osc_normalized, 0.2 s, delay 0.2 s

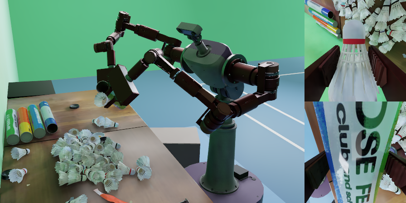R 623 -239 220, 25 49 -83, 76 -63 -14, 65. L 813 50 317, 44 -54 -72, 4 81 -58, 39. Base. Camera 1463 1357 845, -53 -77 -34, -82 57 0

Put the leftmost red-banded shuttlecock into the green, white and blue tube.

[0.000, 0.000, 0.000, 0.000, 0.000, 0.000, -0.27, -0.048, -0.277, 0.153, -0.206, -0.122, 0.070, 0.20, 0.000, 0.000, 0.000]
